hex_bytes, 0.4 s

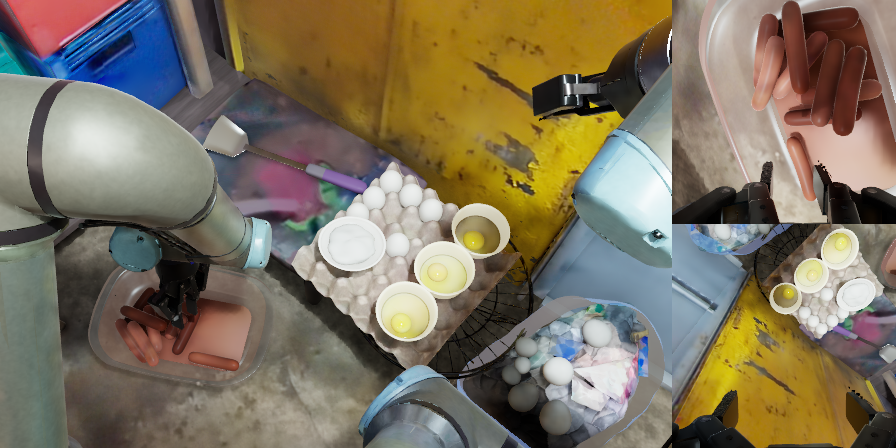R 263 505 400, -1 88 48, -100 2 -7, 87. L -270 1102 384, -3 90 -43, 49 39 78, 36. Camera 1232, 1 89 46, 100 -1 0

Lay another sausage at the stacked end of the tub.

8008008008008008000128DF94682F81D81A98394F
